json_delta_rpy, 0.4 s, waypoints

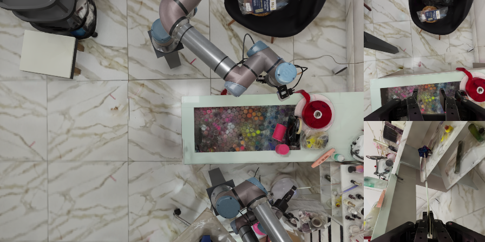R 400 -586 -86, 83 39 -40, -23 -41 -88, 6. L 366 44 402, 0 0 -100, 91 -42 0, 43. Camera 0 10 1981, -4 0 -100, 94 -35 -4

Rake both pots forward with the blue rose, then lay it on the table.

{"right": {"position": {"x": -23.1, "y": 3.0, "z": 3.9}, "rotation": {"roll": 0.1, "pitch": 0.1, "yaw": -0.1}, "grip": 0.00}, "left": {"position": {"x": 0.0, "y": 0.2, "z": 0.1}}}
